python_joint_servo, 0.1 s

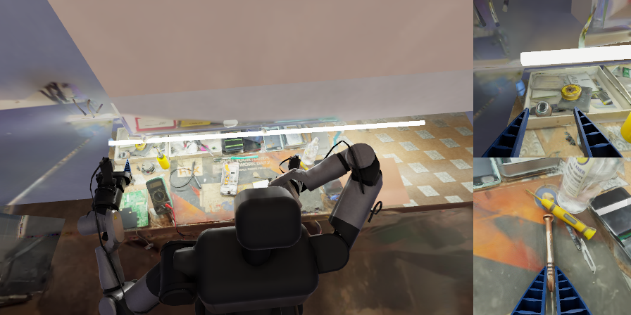R joints -107 -62 102 -144 -60 94 39, 335 -215 18, 51 -33 -80, -34 -93 16, 9. L joints 14 45 40 -119 -111 -44 -76, 434 476 130, 96 -1 -27, -3 -100 -5, 52. Camera -122 40 1145, 46 -2 -89, -9 -100 -2
right.servo_j([-1.870, -1.080, 1.787, -2.513, -1.040, 1.634, 0.673])
right.gripper.move(0.009)
left.servo_j([0.236, 0.779, 0.692, -2.082, -1.941, -0.767, -1.320])
left.gripper.move(0.052)

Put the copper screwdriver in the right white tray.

right.servo_j([-1.977, -1.124, 1.689, -2.474, -1.164, 1.628, 0.572])
right.gripper.move(0.000)
